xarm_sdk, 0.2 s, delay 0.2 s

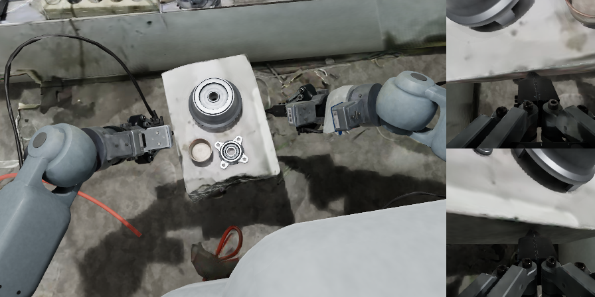R 404 -71 234, 30 67 -68, 89 5 45, 0. L 389 133 224, 28 -52 -81, -95 -2 -32, 0. Camera 96 70 1184, 25 -4 -97, -15 -99 0
right.set_servo_cartesian([403.7, -71.2, 233.5, 146.2, -35.6, 114.6])
right.set_gripper_position(0)
left.set_servo_cartesian([388.6, 133.2, 224.4, -158.5, -29.8, -99.9])
left.set_gripper_position(0)

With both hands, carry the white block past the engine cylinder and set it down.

right.set_servo_cartesian([392.2, -99.8, 266.0, 142.9, -37.6, 117.0])
left.set_servo_cartesian([385.6, 18.5, 256.6, -153.5, -36.1, -107.3])
